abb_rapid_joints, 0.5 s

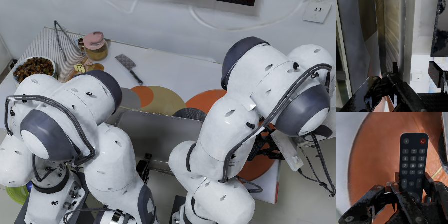R joints -36 5 -7 -149 32 122 -40, 289 -395 79, -1 61 -79, 50 69 52, 38. L joints -89 27 -23 -154 74 85 -94, 135 -39 105, 99 -6 -9, 9 1 100, 50. Camera -353 -228 1136, 56 14 -82, 24 -97 0
T_ROB_R: MoveAbsJ [-36.2,5.4,-6.9,-148.7,31.8,122.2,-40.5], vmax, fine, tool0;
T_ROB_R: g_MoveTo 37.6;
T_ROB_L: MoveAbsJ [-89.4,26.6,-22.5,-153.7,74.1,85.5,-94.2], vmax, fine, tool0;
T_ROB_L: g_MoveTo 49.7;

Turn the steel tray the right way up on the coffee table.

T_ROB_R: g_MoveTo 0.0;
T_ROB_L: MoveAbsJ [-82.7,-1.1,-22.7,-166.4,77.3,93.0,-78.2], vmax, fine, tool0;
T_ROB_L: g_MoveTo 22.1;
